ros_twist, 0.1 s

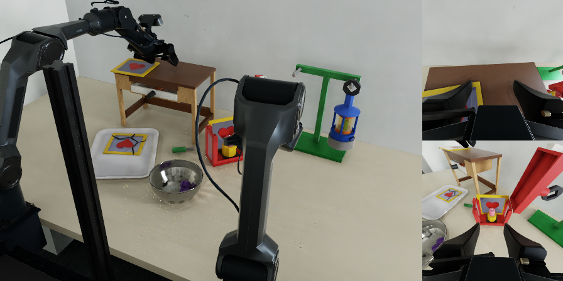R 407 -130 135, 58 62 -53, 73 -69 -1, 49. L 570 216 223, 64 -20 -74, -12 -98 16, 86. Camera -442 -448 706, 75 37 -54, 44 -90 0

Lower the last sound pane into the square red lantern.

right_twist: {linear: {x: 0.000, y: 0.000, z: 0.000}, angular: {x: 0.00, y: 0.00, z: 0.00}}
right_gripper: {position: 0.050}
left_twist: {linear: {x: -0.008, y: 0.097, z: -0.001}, angular: {x: 0.03, y: 0.01, z: 0.33}}
left_gripper: {position: 0.088}
